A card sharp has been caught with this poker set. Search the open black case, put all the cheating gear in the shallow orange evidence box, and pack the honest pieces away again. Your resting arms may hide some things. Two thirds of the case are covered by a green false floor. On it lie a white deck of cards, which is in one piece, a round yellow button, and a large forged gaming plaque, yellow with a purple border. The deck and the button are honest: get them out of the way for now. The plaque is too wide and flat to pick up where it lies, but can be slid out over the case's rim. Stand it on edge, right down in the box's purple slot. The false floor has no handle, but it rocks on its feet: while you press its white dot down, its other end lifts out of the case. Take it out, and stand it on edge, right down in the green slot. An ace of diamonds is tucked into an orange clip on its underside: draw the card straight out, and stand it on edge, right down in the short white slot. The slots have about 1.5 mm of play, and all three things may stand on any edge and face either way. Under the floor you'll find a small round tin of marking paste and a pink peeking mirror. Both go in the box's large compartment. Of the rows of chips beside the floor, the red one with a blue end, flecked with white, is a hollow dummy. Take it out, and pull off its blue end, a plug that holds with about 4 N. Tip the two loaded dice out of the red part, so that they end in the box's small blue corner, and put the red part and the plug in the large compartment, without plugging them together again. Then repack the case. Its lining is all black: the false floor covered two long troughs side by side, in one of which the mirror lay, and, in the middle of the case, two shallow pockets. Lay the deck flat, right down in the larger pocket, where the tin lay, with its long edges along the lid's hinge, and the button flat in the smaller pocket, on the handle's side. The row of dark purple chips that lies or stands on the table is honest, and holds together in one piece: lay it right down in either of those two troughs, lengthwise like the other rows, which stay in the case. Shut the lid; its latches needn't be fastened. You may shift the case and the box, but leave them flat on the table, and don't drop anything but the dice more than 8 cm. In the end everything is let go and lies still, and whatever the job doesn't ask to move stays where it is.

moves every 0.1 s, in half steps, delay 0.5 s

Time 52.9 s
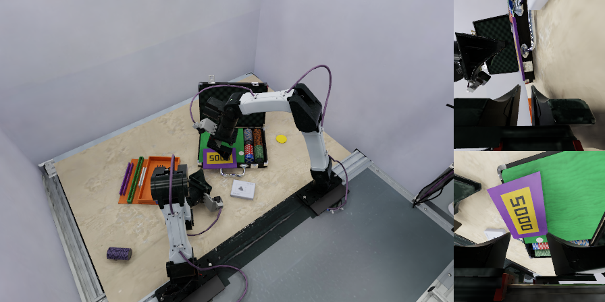C552 R501726431476597499526507596085 L474735409553524582487597480022

R531490522512528501500
R535490520510528503500
R531486522510526503500
R528486523510526503500
R527488521510524503500
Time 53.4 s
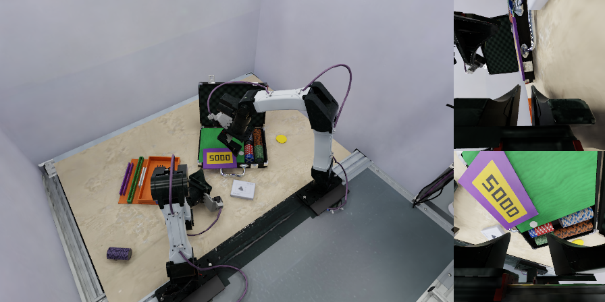C552 R511724434478597508549504587085 L474735409553524582487597480022

R529490518510522500500
R529490518510522500500
R522490518510518503500
R521490515509516501500
R517492514509512501500
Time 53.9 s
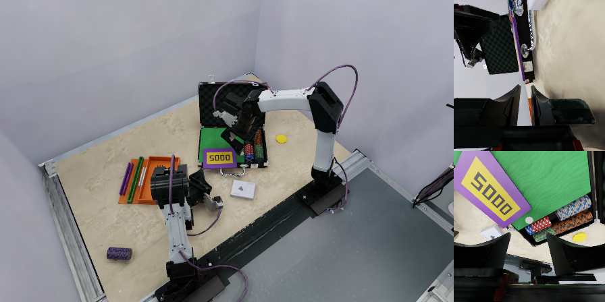C552 R515724435480597511557503582085 L474735409553524582487597480022

R511492515509512501500
R511492515509510501500
R511492515509510501500
R510492514509508501500
R505494511506506502500
